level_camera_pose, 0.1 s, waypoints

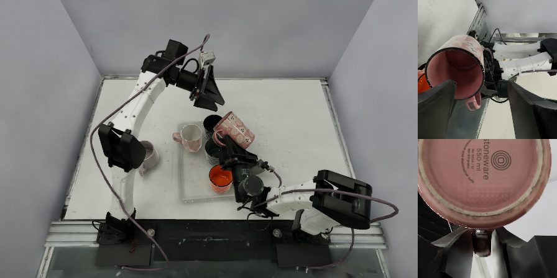R 53 709 418, -11 -10 99, -52 85 3, 16. L 24 637 515, 92 35 -15, 29 -90 -32, 60. Camera 962, -1 86 51, 100 1 0
R513677355489490599448585503016 L506659379592535485529410468060

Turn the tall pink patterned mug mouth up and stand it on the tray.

R513677355489490599449586503000 L509662376592536484530410468061
